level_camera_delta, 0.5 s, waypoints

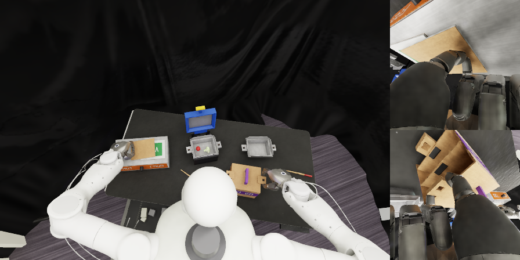R 361 1102 306, -27 96 5, -17 0 -99, 37, tips -44 -75 204, -42 -125 202, -23 -72 106, -6 -78 95, 15 -80 89. L -352 1144 491, 26 95 16, -33 -7 94, 0, tips -37 96 191, -37 102 192, -18 76 104, 0 81 93, 21 83 87. Camera 1243, 0 88 48, 100 0 0

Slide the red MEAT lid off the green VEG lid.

R500500500500499500463t500500500i500500500 L442502494499500500500i500500500
